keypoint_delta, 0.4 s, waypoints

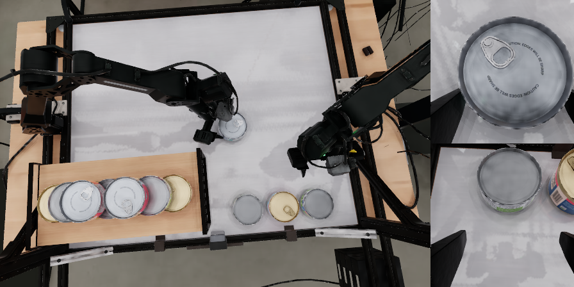R 277 708 50, 7 82 -56, -99 0 -13, 80. L 25 759 198, 52 83 -19, -35 0 -94, 78. Camera 789, -1 98 18, 100 1 0

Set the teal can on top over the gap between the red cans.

R500500500505500500496500500 L462339485514499536488499459
